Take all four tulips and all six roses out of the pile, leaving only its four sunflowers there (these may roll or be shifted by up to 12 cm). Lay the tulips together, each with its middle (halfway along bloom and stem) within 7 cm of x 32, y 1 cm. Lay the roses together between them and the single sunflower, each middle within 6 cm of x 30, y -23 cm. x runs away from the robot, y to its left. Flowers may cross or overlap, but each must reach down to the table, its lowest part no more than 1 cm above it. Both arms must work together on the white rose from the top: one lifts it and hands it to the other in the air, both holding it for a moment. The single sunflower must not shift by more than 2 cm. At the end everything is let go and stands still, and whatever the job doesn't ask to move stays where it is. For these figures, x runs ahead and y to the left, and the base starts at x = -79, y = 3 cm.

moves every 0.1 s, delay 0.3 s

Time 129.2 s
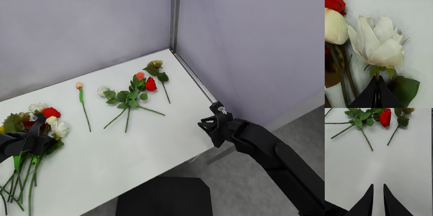C560 R537622301446564555572500570016e613592214 L388652294512593535595500468005e382570208

L495463500503502501496
L496469501502501501496
L497477500
L499486499
L497490499
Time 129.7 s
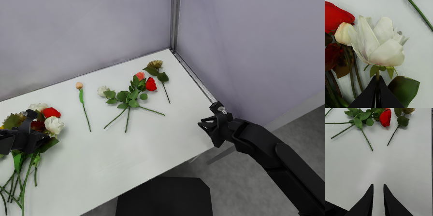C560 R537622301446564555572500570016e613592214 L389641294514592538595499469005e381567205

L496492498
L497492498
L497492498
L498494500
L499497500
